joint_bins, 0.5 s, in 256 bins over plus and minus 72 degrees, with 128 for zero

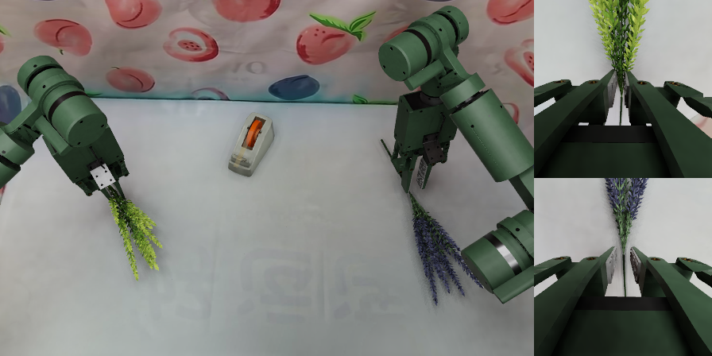R joints 158 -105 63 45 24 -123 24, 470 -281 53, -20 -7 -98, -15 99 -4, 22. L joints -139 -81 144 -83 -45 106 99, 504 280 52, 1 0 -100, -46 89 -1, 11. Camera 59 38 921, 46 -5 -89, -10 -99 0

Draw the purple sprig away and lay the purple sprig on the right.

126 128 128 135 127 126 129 85 130 130 133 130 127 121 156 0
